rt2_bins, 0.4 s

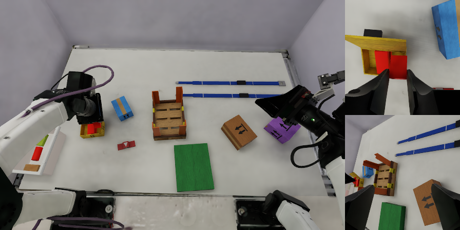R 300 -287 216, 83 47 -29, 18 -74 -65, 91. L 304 306 82, 40 17 -90, 21 -97 -9, 26. Camera 9 3 706, 45 1 -89, 2 -100 -1

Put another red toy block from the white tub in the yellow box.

0 128 128 128 128 128 128 1 128 128 128 128 128 128 215
